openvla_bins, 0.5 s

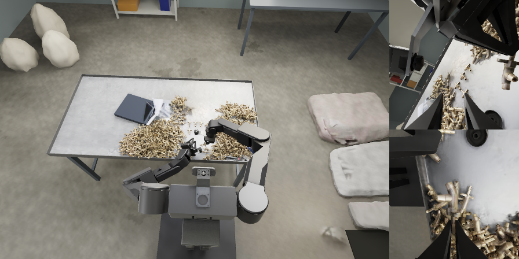R 85 90 1411, -17 64 75, 10 -74 66, 5. L -8 74 1382, 38 -68 63, 46 73 51, 25. Camera 1373, 1 -52 -86

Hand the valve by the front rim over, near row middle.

114 101 129 138 120 102 0 139 125 134 147 122 148 69
